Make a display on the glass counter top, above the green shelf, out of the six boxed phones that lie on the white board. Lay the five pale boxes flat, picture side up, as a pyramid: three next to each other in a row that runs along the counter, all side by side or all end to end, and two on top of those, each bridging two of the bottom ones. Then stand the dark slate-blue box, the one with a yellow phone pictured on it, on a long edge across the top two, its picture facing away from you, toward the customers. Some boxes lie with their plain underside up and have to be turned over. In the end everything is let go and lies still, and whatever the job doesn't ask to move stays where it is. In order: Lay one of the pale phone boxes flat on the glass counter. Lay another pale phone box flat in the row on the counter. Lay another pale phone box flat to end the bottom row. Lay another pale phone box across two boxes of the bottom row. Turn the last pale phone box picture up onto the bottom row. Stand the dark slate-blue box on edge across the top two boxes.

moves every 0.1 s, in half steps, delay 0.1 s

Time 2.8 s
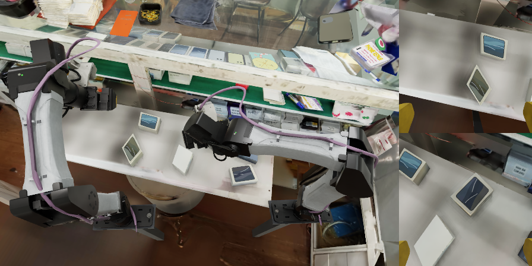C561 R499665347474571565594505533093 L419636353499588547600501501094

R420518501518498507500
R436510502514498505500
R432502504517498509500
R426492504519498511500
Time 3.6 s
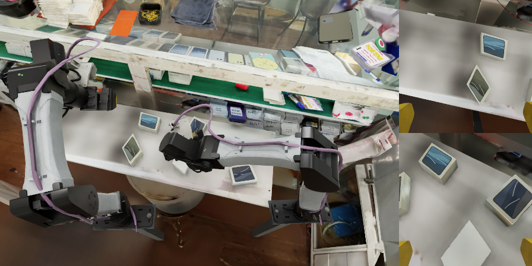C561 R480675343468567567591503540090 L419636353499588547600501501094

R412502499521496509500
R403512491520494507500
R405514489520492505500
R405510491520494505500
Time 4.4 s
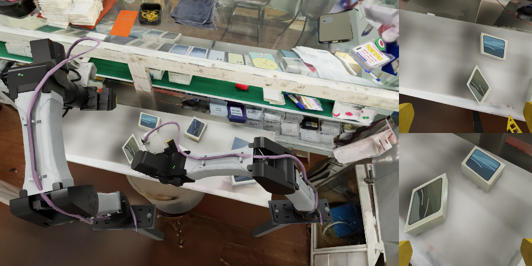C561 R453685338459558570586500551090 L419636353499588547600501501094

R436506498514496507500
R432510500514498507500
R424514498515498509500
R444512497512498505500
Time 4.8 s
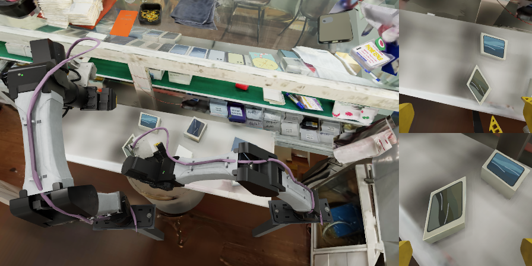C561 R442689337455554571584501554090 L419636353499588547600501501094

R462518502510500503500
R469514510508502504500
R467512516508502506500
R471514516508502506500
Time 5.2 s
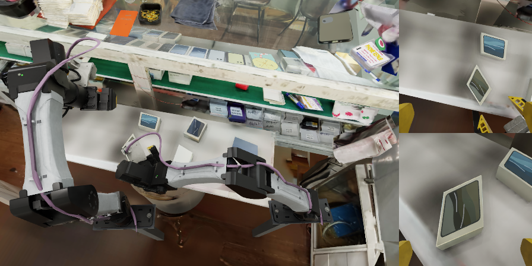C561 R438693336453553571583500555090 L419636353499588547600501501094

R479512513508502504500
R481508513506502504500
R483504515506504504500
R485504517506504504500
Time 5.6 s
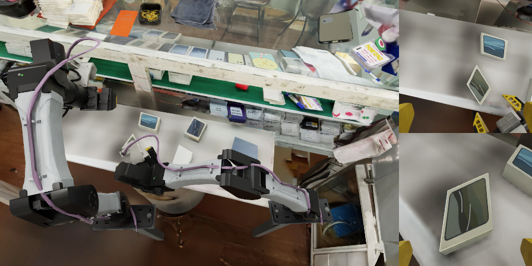C561 R436696336453553571583499556090 L419636353499588547600501501094

R487508519506504504500
R491512521506504502500
R493508520504506502500
R493502520504506504500
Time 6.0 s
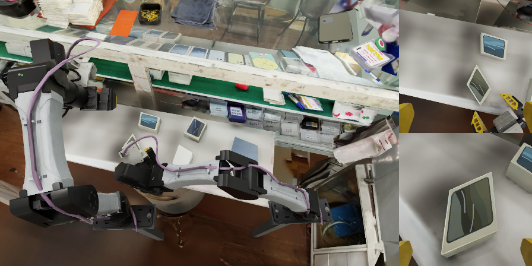C561 R435698337453553571583499556090 L419636353499588547600501501094

R493496518504506504500
R495496516504504504500
R495498514504504504500
R497498514504504504500
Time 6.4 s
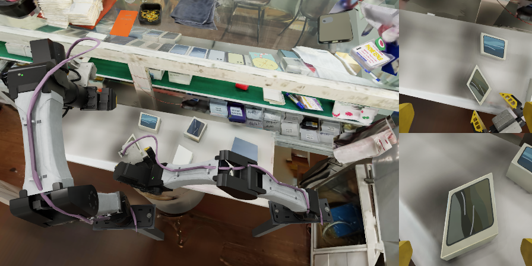C561 R434698337453552571583499556090 L419636353499588547600501501094

R497498514504504504500
R497500514504504502500
R497500514504504502500
R499500514504504502500
R497500514504504502500
R497500514504504502500
R497500514504504502500
R497500514504504502500
R497500514504504502500
R499500514504504502500
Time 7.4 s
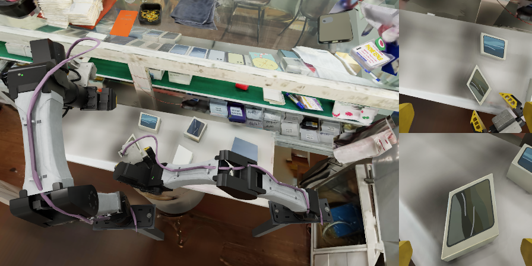C561 R434698338453552571583499556090 L419636353499588547600501501094

R499498512504504502500
R500496506
R498494504
R498496502
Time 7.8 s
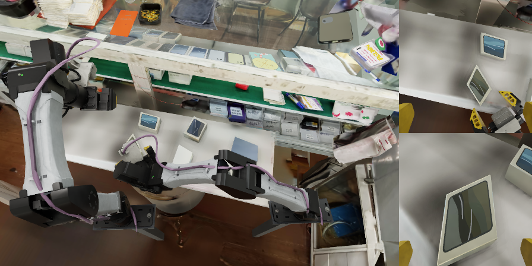C561 R434698339453551572583499555090 L419636353499588547600501501094

R498496502
R500496502
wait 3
R491508519
R480522535
R477542545
R481558547
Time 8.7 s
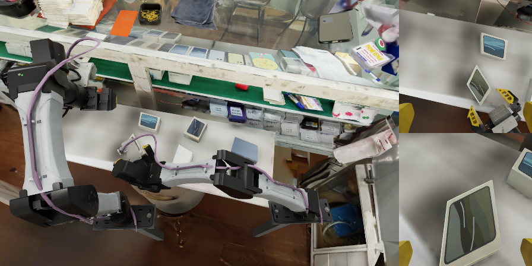C561 R432699342453550573584500554090 L419636353499588547600501501094

R488558535498500498500
R485546521
R484520505
R484502497498496504500
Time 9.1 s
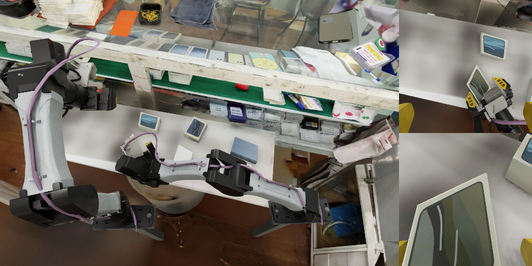C561 R431709349457550575586497552090 L419636353499588547600501501094

R486492495498496504500
R488494493498496504500
R492500492498496502460
R494506492496496500460
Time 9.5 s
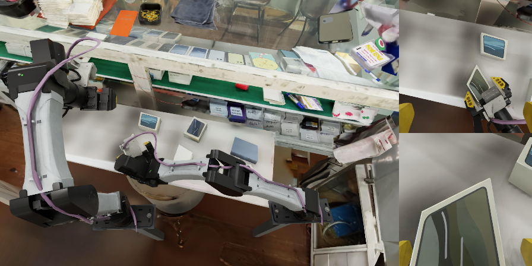C561 R430708349456549575586498552071 L419636353499588547600501501094

R494506492496496500475
R498506494498496498485
R498506494498496498485
R498506494498496498485
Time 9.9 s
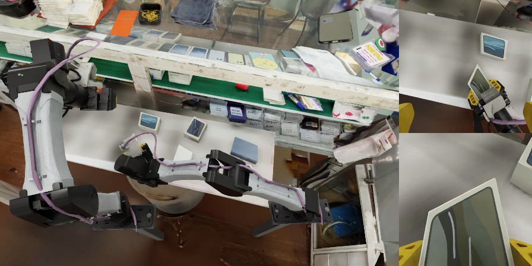C561 R430708349455549575585499552062 L419636353499588547600501501094

R498506494
R498506494
R498506494
R498506494
R502484494496498496490
R506460494496498492490
R514414499498502496490
R520370503500504500490
R547340513500512502490
R539346516505512510490
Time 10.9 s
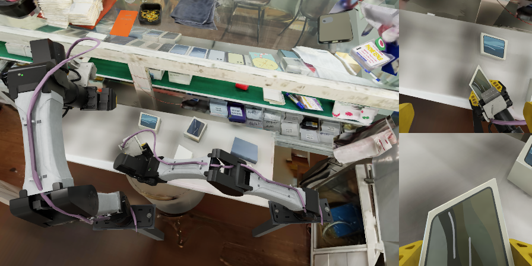C561 R432707348458555572584494553062 L419636353499588547600501501094

R523352521507514518490
R532332532510520528490
R526350529509518526490
R521358525509518526490
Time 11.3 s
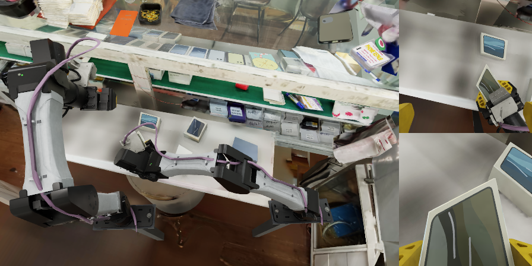C561 R439701349463559572585489552062 L419636353499588547600501501094

R542338536514524527490
R536350532514522527490
R532360528514520527490
R550340541516528529490
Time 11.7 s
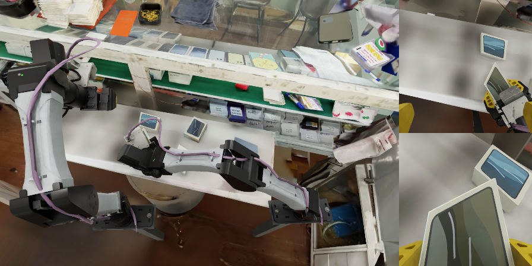C561 R443696350465560572586489550062 L419636353499588547600501501094

R542354536516526527490
R534362532516524527490
R550340535518528527490
R546354529517524525490
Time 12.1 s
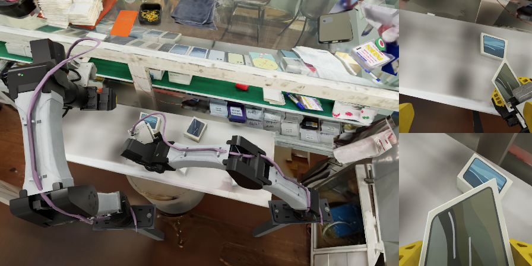C561 R448691353469559574588490546062 L419636353499588547600501501094

R540362526517522525490
R558342533519528525490
R548356529519526525490
R574336528519532521490
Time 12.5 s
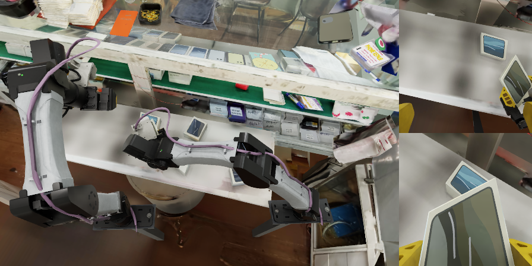C561 R452685354471559576590489543062 L419636353499588547600501501094

R558346527519528523490
R547362521519524521490
R563348522519528521490
R555366519519526519490
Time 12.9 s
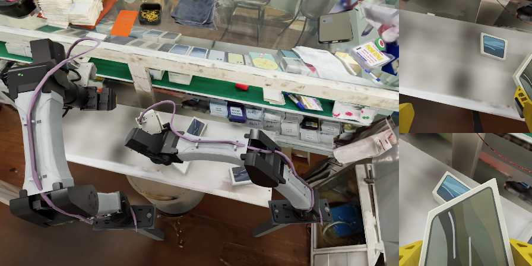C561 R458677355476558578592489537062 L419636353499588547600501501094

R575338516519530517490
R561344519521528521490
R549354517521524523490
R559330517523528523490
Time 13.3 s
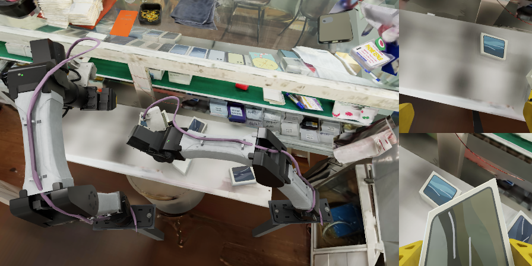C561 R464672355482559579593485533062 L419636353499588547600501501094

R553344515521524523490
R547354515521522523490
R561332511525526523490
R555346511523524521490
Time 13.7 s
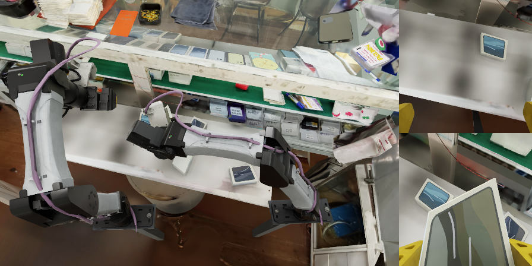C561 R468664355485558580595485528062 L419636353499588547600501501094

R547356511523522523490
R560338505525524521490
R556354505523522519490
R550362505523520521490
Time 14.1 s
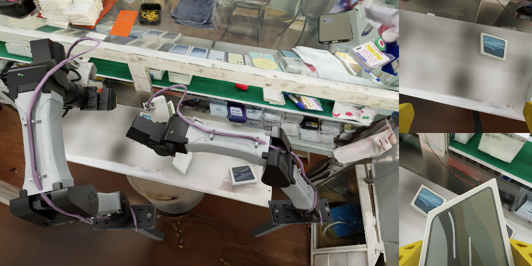C561 R470657355488557581596485525062 L419636353499588547600501501094

R563344510525524521490
R559360509523522519490
R551366509523520521490
R563358510525522519490
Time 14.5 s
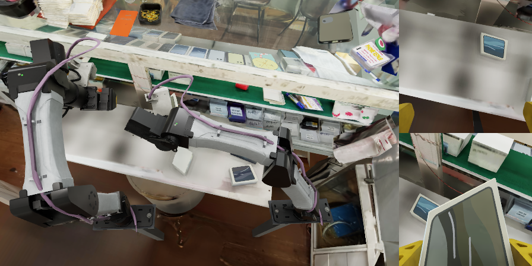C561 R473648355489555583597487521062 L419636353499588547600501501094

R586352529523526517490
R580354530523524519490
R593356549525530519490
R601380556523530513490
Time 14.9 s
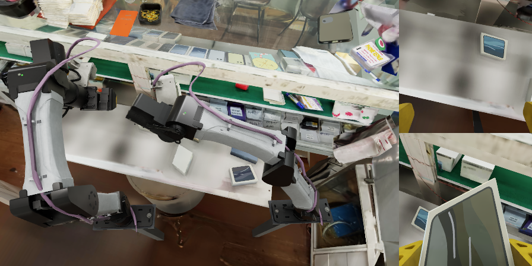C561 R479636358492553584598490516062 L419636353499588547600501501094

R585394543521524513490
R585404547521524513490
R587400545521522513490
R595394553521522515490
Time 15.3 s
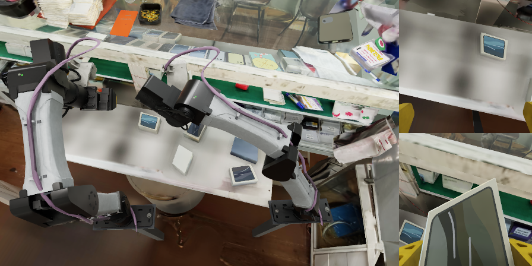C561 R486632366498552585599490508062 L419636353499588547600501501094

R606390562521522515490
R587394543521518517490
R580398540521516519490
R572408542519514519490
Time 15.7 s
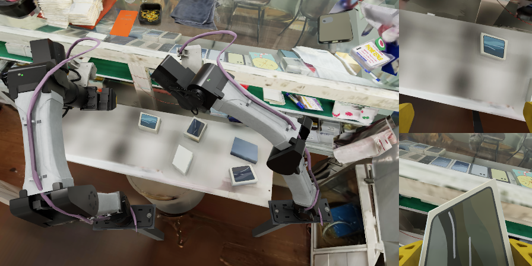C561 R497628375506551586599489500062 L419636353499588547600501501094

R577416552519514517490
R586418563519516517490
R571416544519514517490
R567412542521514519490
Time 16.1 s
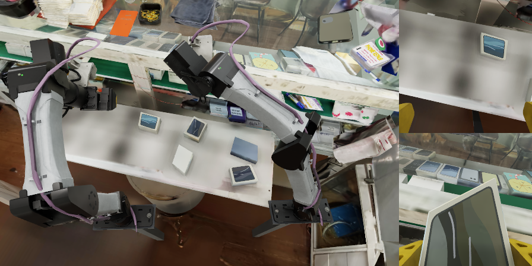C561 R505628385510552585599488495062 L419636353499588547600501501094

R567412542521512521490
R569410552521512521490
R562412539521512519490
R569416544521514517490
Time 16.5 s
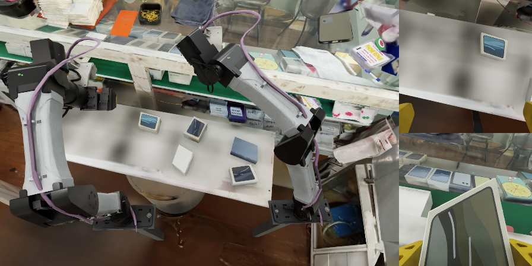C561 R514628394514553584599488491062 L419636353499588547600501501094

R561416543523514519490
R557416547523512519490
R553418547525512519490
R547426545523512517490
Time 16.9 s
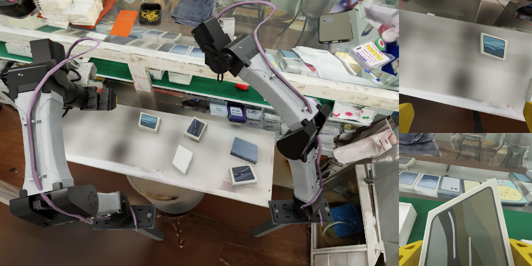C561 R521626400516553583599490487062 L419636353499588547600501501094

R534436538523512515490
R524440531521510515490
R521442521521508513490
R521438519521508513490
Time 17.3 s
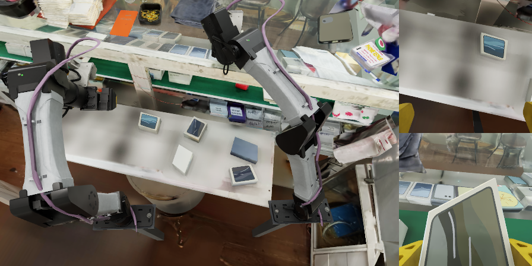C561 R525626406518553583598491484062 L419636353499588547600501501094

R523436517521508513490
R523434517523510515490
R525436517521510513490
R523436515523510513490
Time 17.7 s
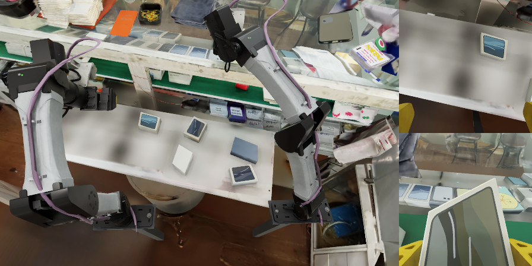C561 R527626409518553583598492483062 L419636353499588547600501501094

R521436511521508513490
R518440503521508511490
R514440501521508511490
R512440501521508511490
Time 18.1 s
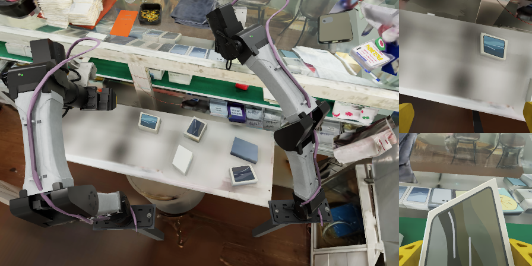C561 R528626410519553583598492483062 L419636353499588547600501501094

R512438501521508511490
R512438501521508511490
R512438501521508511490
R514440499521508511490
R516440497521508511490
R516440497521508511490
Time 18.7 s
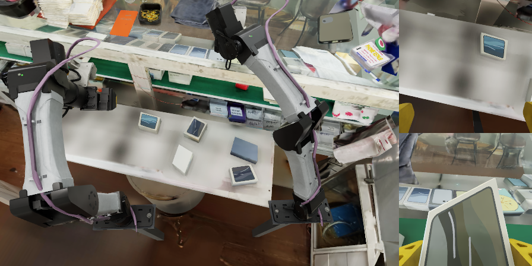C561 R527626411519553583598493483062 L419636353499588547600501501094

R516438497521508511490
R516430497523508513490
R516426497523508513490
R516426497523508513490
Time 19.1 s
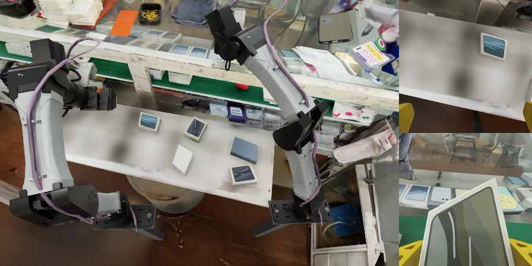C561 R527627411519553582598491483062 L419636353499588547600501501094

R516426497523508513490
R516430497523508513490
R516434497521508511490
R516436497521508511490
